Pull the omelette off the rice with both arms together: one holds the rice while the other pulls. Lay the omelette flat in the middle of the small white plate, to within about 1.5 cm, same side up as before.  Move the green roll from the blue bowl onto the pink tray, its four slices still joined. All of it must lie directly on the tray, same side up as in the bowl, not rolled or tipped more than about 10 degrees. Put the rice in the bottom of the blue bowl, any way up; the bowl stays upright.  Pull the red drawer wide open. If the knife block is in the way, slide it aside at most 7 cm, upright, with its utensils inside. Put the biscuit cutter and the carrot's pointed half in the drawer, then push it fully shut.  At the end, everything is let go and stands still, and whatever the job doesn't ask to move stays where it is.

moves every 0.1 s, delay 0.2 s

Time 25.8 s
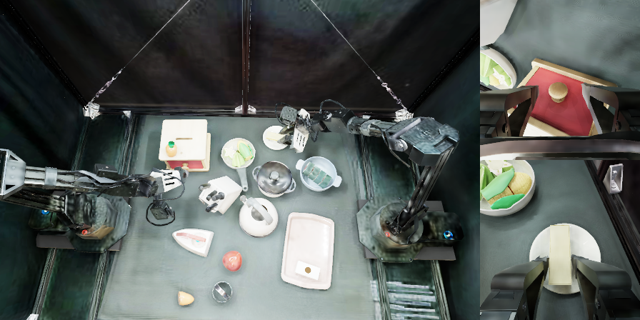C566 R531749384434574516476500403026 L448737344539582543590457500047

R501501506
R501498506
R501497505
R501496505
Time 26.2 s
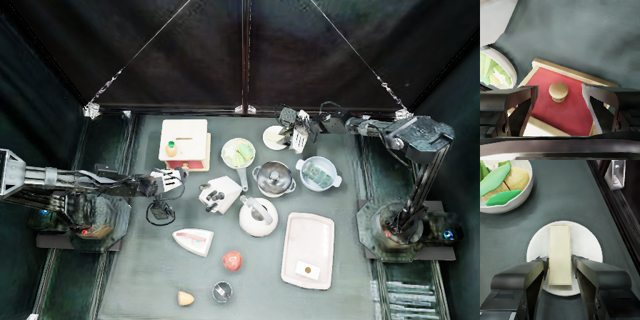C566 R531751384434573516475500403026 L448737344539582543590457500047

R501496505
R501496505
R501496505
R501496505
R501496505
R501496505
R501497504
R501497503
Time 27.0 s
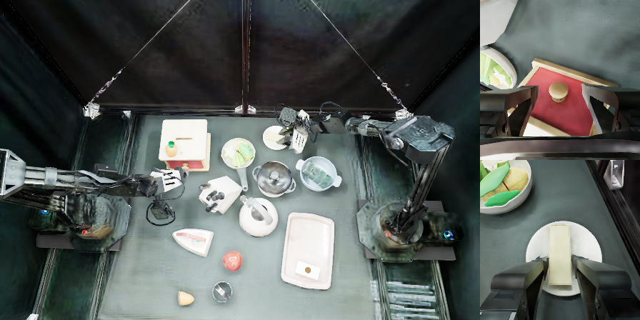C566 R531750384434573517474499403026 L448737344539582543590457500047

R500497503
R500497502
R500497502
R500497503
R500497503
R501498502
R501498502
R501498502
R501497502
R501498502
R500498501
R500498501
R500498501
R500498501
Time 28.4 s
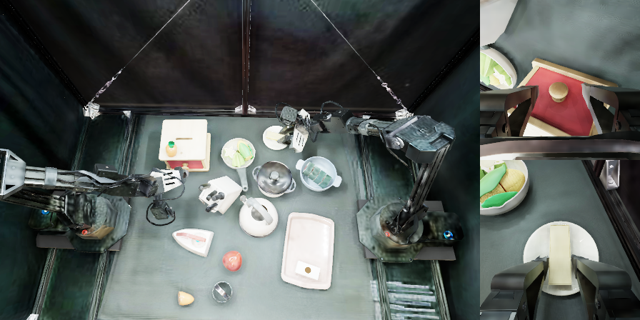C566 R531750385434573518473499404026 L448737344539582543590457500047

R500498501
R500498501 L502504506
R500498501 L504508511
R499498500 L504511515
R500498501 L504511516
R500498501 L504508514
R499498500 L503506512
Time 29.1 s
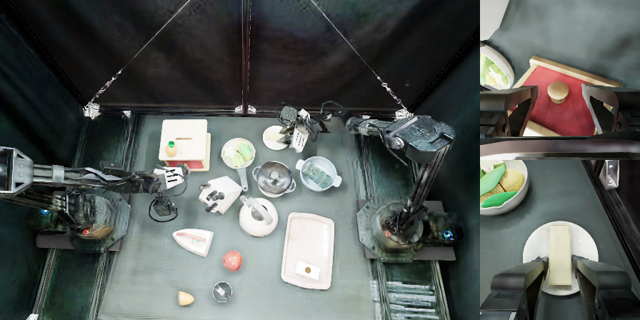C566 R531750385434573518473499404026 L450741349539582543590457500047

R499498500500500500516 L502503506500500500460
R499498500500500500516 L501501503500500499460
R499498501501500500514 L501501500499500499466
R499497501 L500501499499500500475
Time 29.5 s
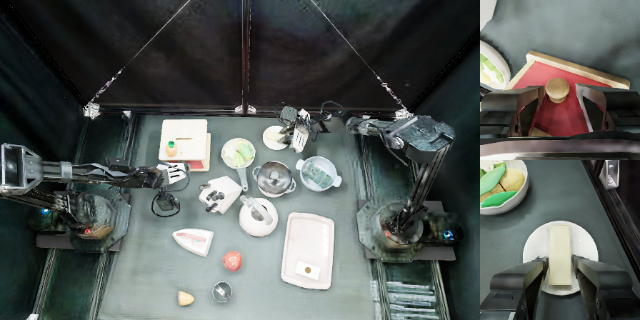C566 R531750385434573518474500404039 L450742352539581543590457500026

R499498500 L500501498499500500475
R499497500 L500501499499500500475
R499498499 L499502498
R499487500 L500501489
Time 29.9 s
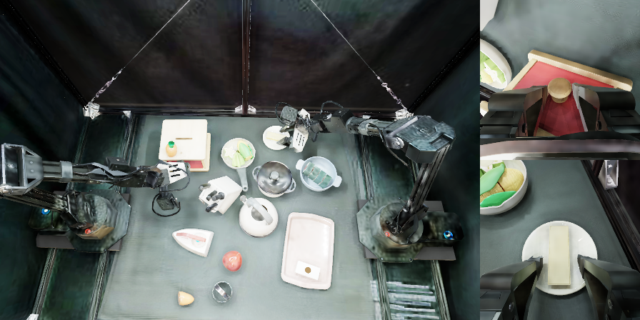C566 R531750385434573518473500404041 L451742352539581543590457500026

R499477501 L499501479498501500490
R498463501 L500501468497502500490
R498455502 L499501463496502499490
R499466502 L499502471497502500490
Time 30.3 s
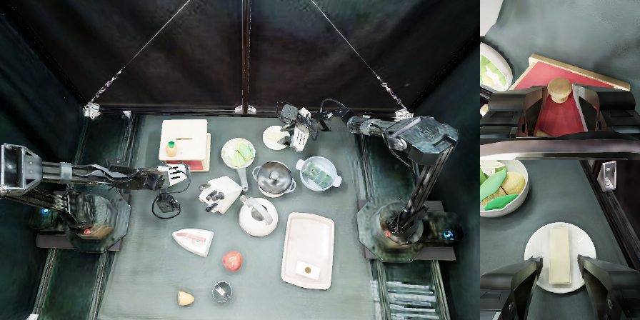C566 R531744385435574518473499404041 L451742346539582541590457501026

R499472501 L499501470497502500490
R499475501 L498501468497502500490
R499478501 L498501473497502499490
R499486501 L498501476
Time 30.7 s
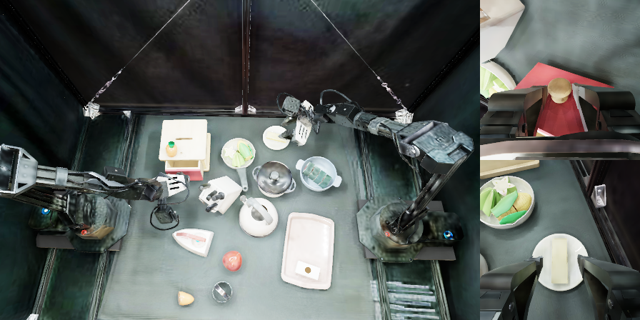C566 R531736385435574517473499404041 L451742338539583539590457501026

R499491502 L498501478
R499493502 L497501478
R499494501 L498501481
R499493502 L498500487
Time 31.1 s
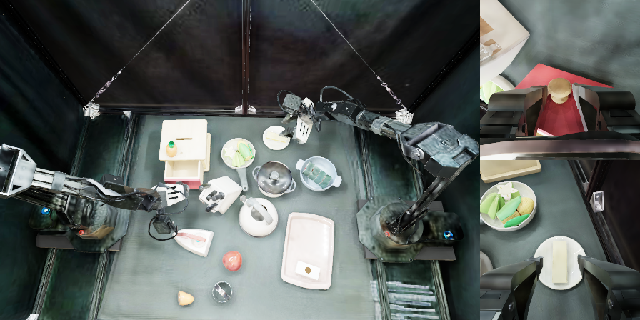C566 R531734385435574517474500403041 L451742331540584537590457501026

R499493502 L498500489
R499493502 L497501489
R499493502 L497501488
R499493502 L497501489
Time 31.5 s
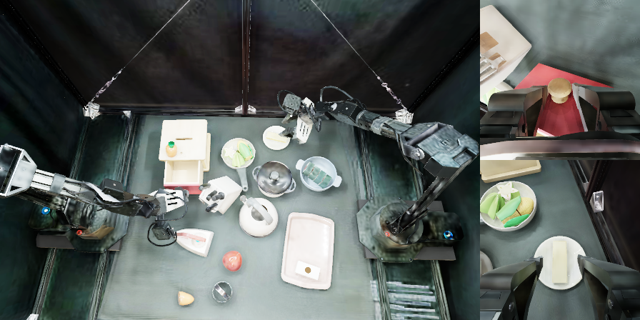C566 R532734385435574517474500403041 L451742327540584537590456501026

R498496501 L498501489
R499497501 L498501490
L498501493
L498501496
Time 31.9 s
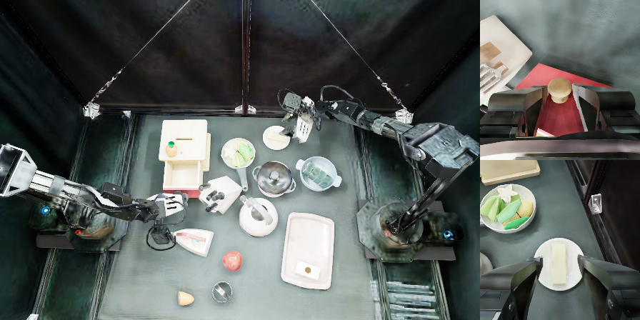C566 R531733386434573518474500404041 L451742324540584537590456500026

L498501497
L498501498
L498501498
L498501498
L498501498
L498501498
L498501498
L498501498
L499501498
hold
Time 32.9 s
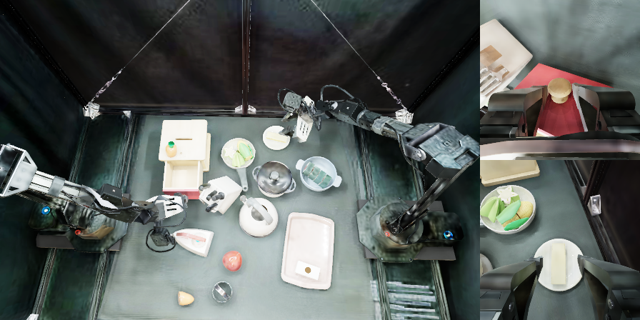C566 R531732386434573518473500404041 L451742324541584537590456500026

L498501499
hold
L498501499
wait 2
L499501499499500500515
L499501500499500500515
L499501501500500501512
hold
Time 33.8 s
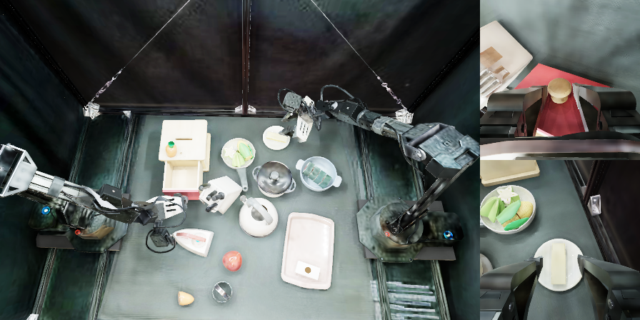C566 R531732386434573518473500404041 L451742323541584536590456501039

hold
hold
hold
R507501493498502496514 L495491499
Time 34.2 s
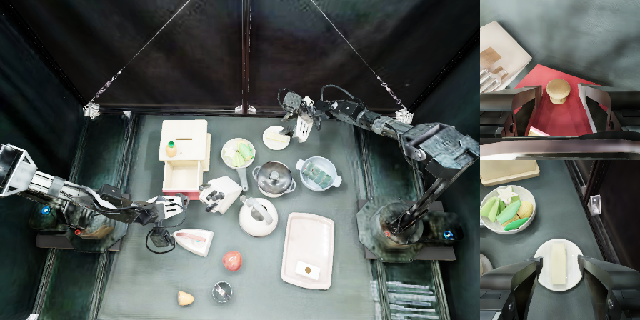C566 R531732386434573518473500404041 L450742323540584536590456501039

R513501484496503492514 L491481498
R517502477495503489508 L497474486497497500500
R518504472495502487500 L506472475494493501500
R513505477497500490500 L509479477495494501500
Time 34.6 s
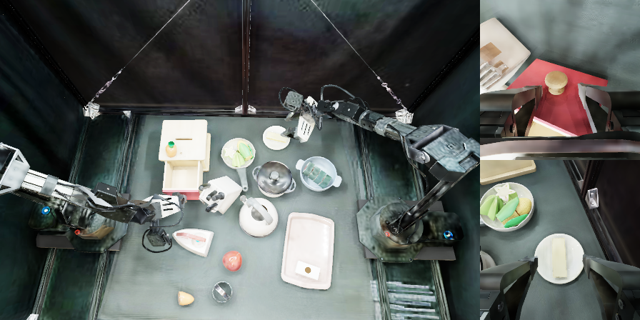C566 R536731382441579518467497406055 L448737321538585536591458504039

R513505479497500490500 L514483474494493502500
R515506478496501490500 L518485470493491503500
R516505477496501489500 L520485466492490503500
R518506474495501488500 L522487463492490502500
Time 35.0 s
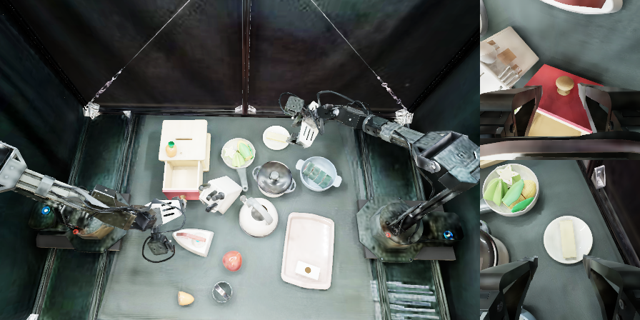C566 R539732377450585517463497407055 L451732313532589533592462514039

R520506472494502487500 L523490462492489502500
R520506472495502486500 L522493463492490503500
R521507471494502485500 L522494462491490503500
R522507469494502485500 L523496462491489503500
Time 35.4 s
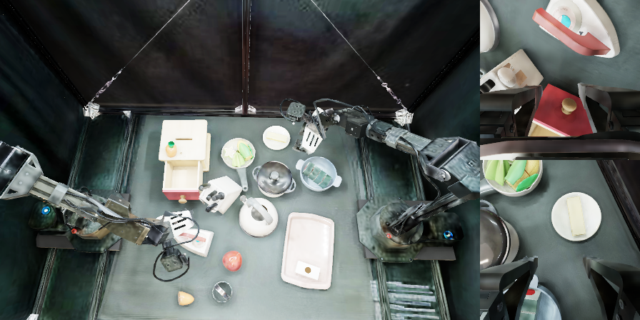C566 R545732369462591513458496410055 L457729300523593528590468529039

R523507470494502485500 L522497462492489502500
R523506470494502485500 L522498462492489502500
R524506469493502485500 L522498460491489502500
R523507470493502485500 L523498462491489502500
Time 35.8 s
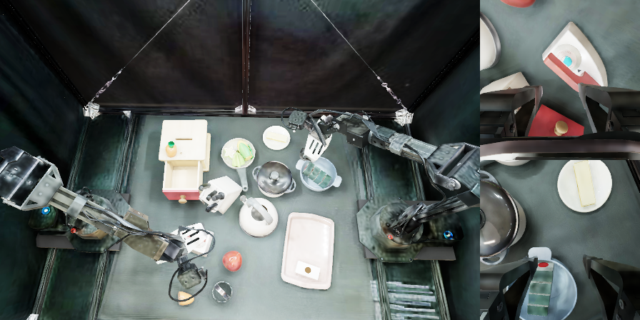C566 R552732360477597508452496412055 L463729288515596522587477544039

R521507474494502487500 L522499461491489502500
R518506477495502488500 L523498461491489502500
R517506480496501489500 L523498461491490502500
R511505486497500493500 L521497464492491502500
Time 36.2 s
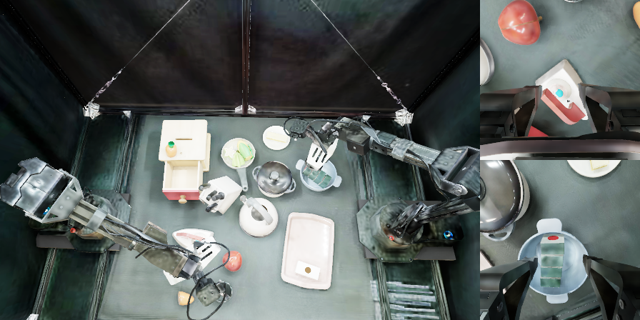C566 R559733351492600502446497416055 L471730273507599513580487559039

R507506491498499496500 L518496468493492501500
R505506495499499497500 L516495472494493500500
R504506496499499497500 L513495476494494500500
R504505496499498497500 L512494480495496500500
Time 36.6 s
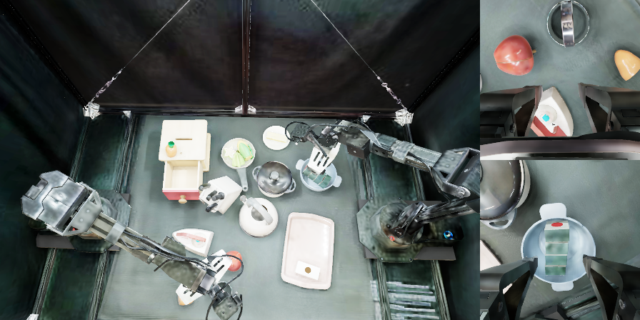C566 R560733349495600500446498416055 L475731264502600507574493567039

R504505496 L508493487497498499500
R503506496 L507493489497498498500
R503506496 L507492489497498498500
R503506497 L508492488497498499500
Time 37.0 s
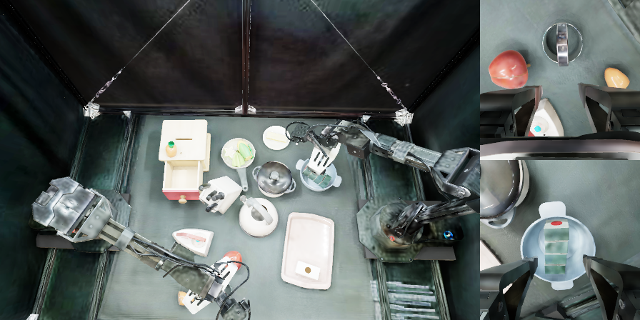C566 R561733349496600500446498416055 L477732260500600504571497570039

R503505497 L508492488497498498500
R503505497 L508493488497498498500
R503506497 L507491488497498498500
R503505497 L506492491498499498500
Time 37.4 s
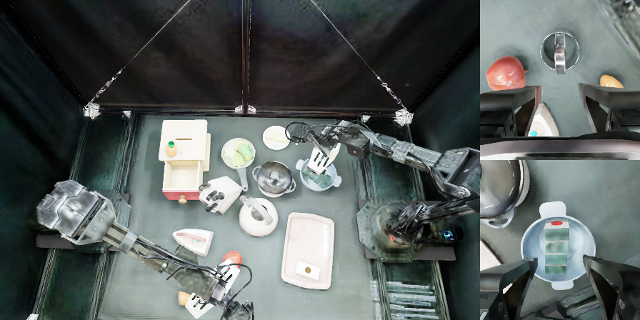C566 R561733349496600500446498416055 L479732257499600502569499572039

R503505497 L505492493
R503506497 L504492495
R503505497 L504491496
R503505497 L503491496
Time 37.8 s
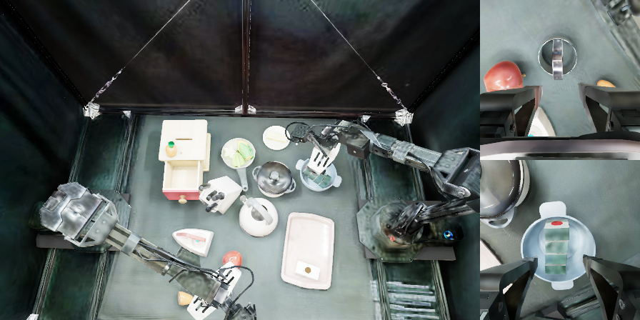C566 R561733349496600500446498416055 L479732256499600502568500573039

R503506497 L503491496
R503506497 L504491495498500498500
R503505497 L504491496498500498500
R503506497 L503491496
R503505497 L504491497498500497500
R503505497 L504491497499500497500
R503506497 L504491497
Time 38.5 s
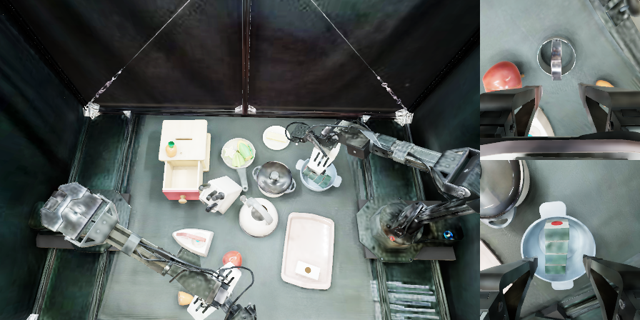C566 R561733349496600500446498416055 L480732256498600501568500573039

R503505497 L503491497
R503506497 L504491497
R504514493 L508498495
R505521488 L513504493
R505526489 L512510494
R504527492 L509510495498500497500
R504522494499499497500 L507504497498500497500
R505521495498499497500 L503504498
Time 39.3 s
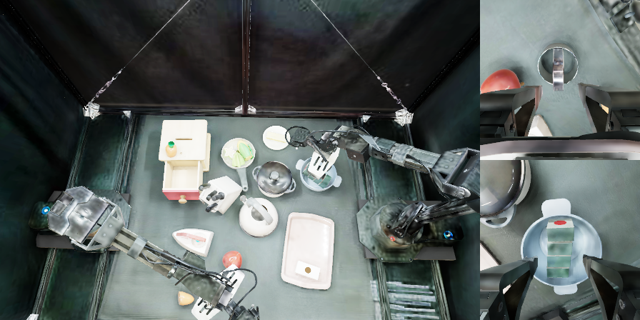C566 R561738347495600501446498416055 L482737254499600501568500573039

R505521494498498497500 L502504499
R505521495498498497500 L501506499
R505517495498498497500 L501502499
R505516495498498497500
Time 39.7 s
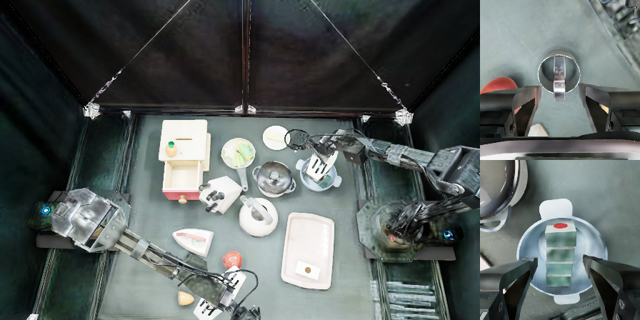C566 R560742347495600501445498416055 L483740254500600500568500573039

R505517495498498497500 L501496499
R506518495498498497500 L501496499
R506517495498498497500 L501496499
R506515495498498497500 L501495499
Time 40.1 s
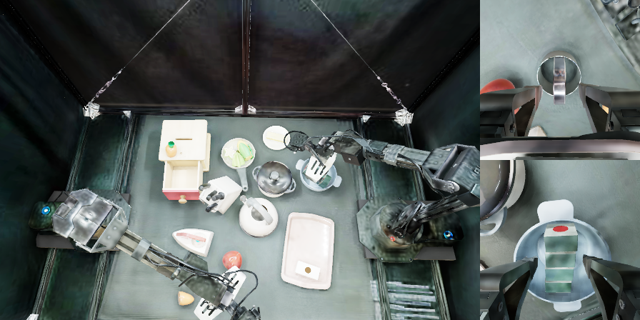C566 R560745347495600501445498416055 L483741254500600500568500573039

R506512495498498497500 L501495500
R507511495498498497500 L501495500
R506510495498498497500 L501495500
R506510495498498497500 L501495500
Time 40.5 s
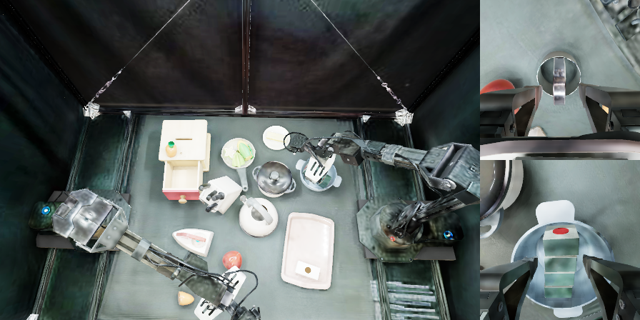C566 R560746347495600501445498416055 L483741254500600500568500573039

R507509495498498497500 L501495500
R507509495498498497500 L501496500
R506509495499498496500 L501496500
R506509496499498497500 L501496500
R506509495498498497500 L500496499
R506509494498498497500 L501496500
R506509494498498497500 L501496500
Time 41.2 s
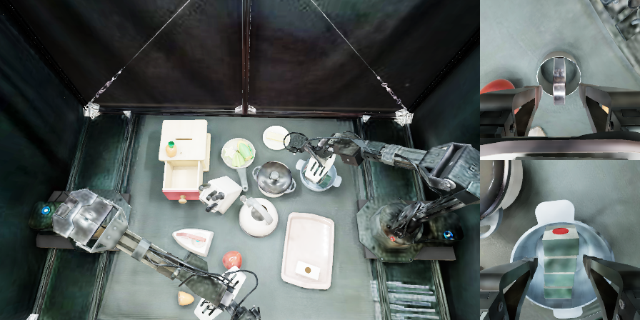C566 R560746347495600501445498416055 L483741254500600500568500573039

R506509494498498497500 L501496500
R506508495498498497500 L500496499
R506508495498498497500 L500496499
R506509495498498496500 L500496499
R506509495498498496500 L501496500
R505508495499498497500 L501496500
R505508495498498497500 L501496500
R505508496498498497500 L501496500
R506496494498498497500 L500487500
R507483493499498497500 L499478500
R504482496 L500486501
R502488498 L503497499
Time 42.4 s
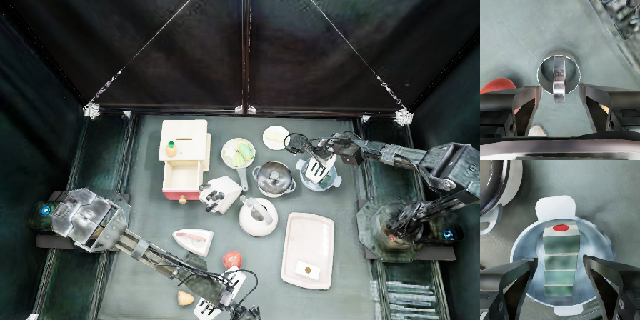C566 R562743346497600500445498416055 L482738254499600500568500573039

R501503499 L504506499
R500512499 L503509499
R501516499 L500512501
R504516496498498497500 L500511501
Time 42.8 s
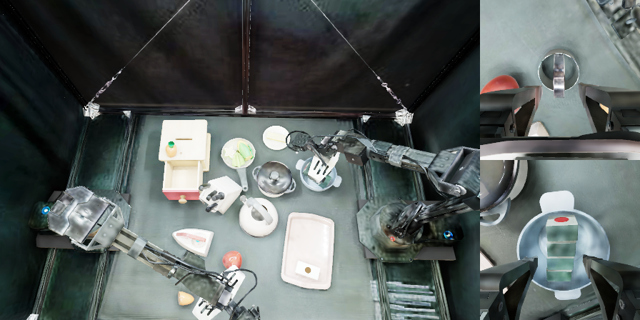C566 R561741347495600501446498416055 L483738254502600499568500573039

R505516495498498497500 L499510501
R505517495498498497500 L499509501
R506518495498499497500 L499508501
R506518495498498497500 L499508501
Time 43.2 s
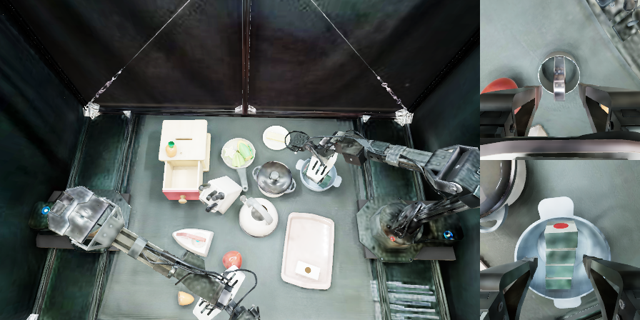C566 R561744347495600501445498416055 L483739254502600499568500573039

R506518495498498497500 L499508501
R506515495498498497500 L499508501
R506512495498498497500 L499508502
R506510495498498497500 L499508501
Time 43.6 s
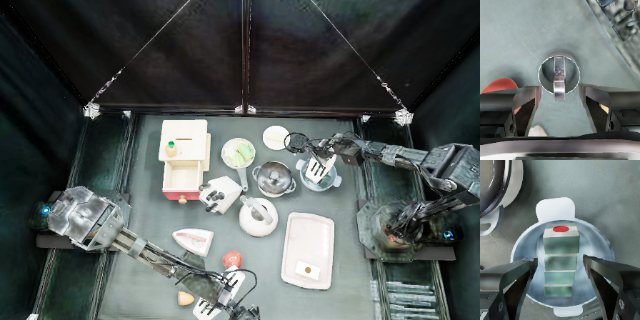C566 R561746347495600501445498416055 L483739254502600499568500573039

R506509494498498497500 L499506501
R506509494498498497500 L499505500
R507509494498498496500 L499505501
R507509495498498496500 L499505502
R507509495498498497500 L499505501
R506509495498498497500 L499505500
R506509495498498497500 L499505502
R506509495499498497500 L499505501
R506509495498498497500 L499505501
R506509495498498497500 L499505501
R506509494498498496500 L499505501
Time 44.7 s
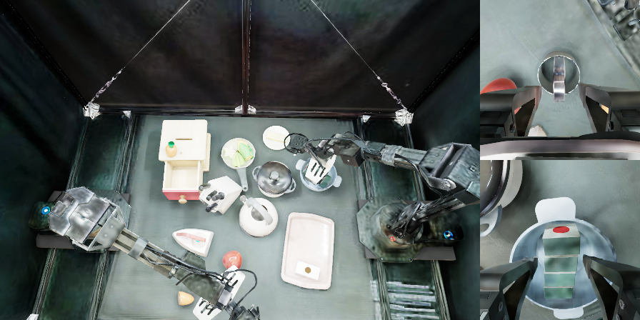C566 R561747347495600501445498416055 L483739254502600499568500573039

R506508495498498497500 L499505500
R506509495498498497500 L500504501
R506509495498498497500 L499505501
R506508495499498497500 L499505501
R506508495499498497500 L499505500
R506508495498498497500 L499505501
R506508495498498497500 L500504500
R505508495498498497500 L500504501
R506508495498498497500 L499505501
R506508495498498497500 L500504501
R506508495499498497493 L499505501501501501493
R506508496499498497493 L499505501501501501493
R505508495499498497486 L500504501501500501486
R506508494498498497486 L500504500501500501486
R506508495498498497486 L500505501501500501486
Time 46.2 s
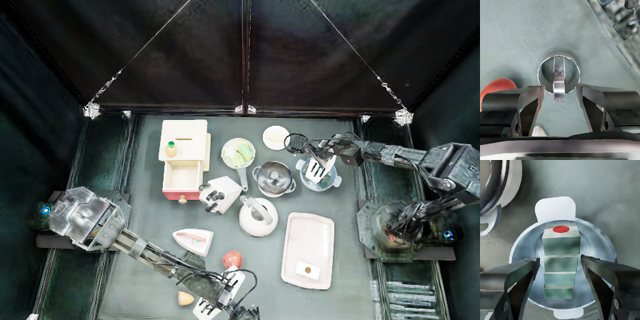C566 R561747347495600501445498416045 L483739254501600499568500573029

R506508495498498497486 L500504500501500501487
R505508495498498497486 L500504500501500501489
R506508495498498497493 L500503500500500500491
R506508495498498497493 L501503500500500500492
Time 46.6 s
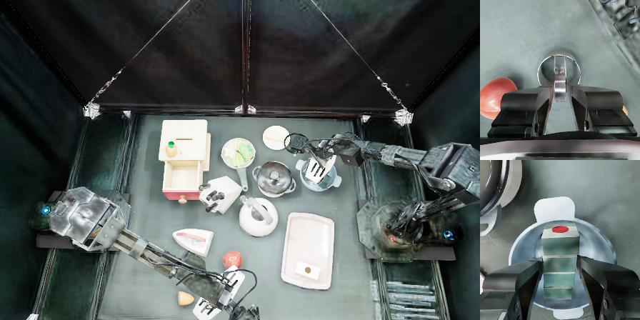C566 R561747347495600501445498416036 L482740254501600499569500573012

R506508496499498497493 L501504500500500500495
R506508495498498497490 L500504500500500501495
R506496495498498497490 L500490501
R505485496499498497490 L500478500
